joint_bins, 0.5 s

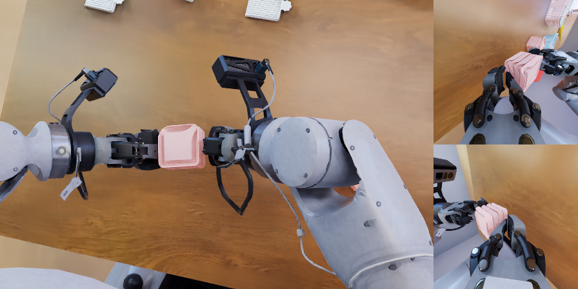R joints -59 -68 37 -96 -16 19 64, 279 79 100, -14 69 -71, 34 -64 -69, 0. L joints 118 -61 -87 -121 13 13 -48, 243 147 97, 36 -64 -68, 22 -65 73, 0. Camera 248 -104 867, 5 22 -97, 39 -90 -18

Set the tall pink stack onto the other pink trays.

93 165 161 91 140 145 103 0 60 126 172 154 138 137 95 0
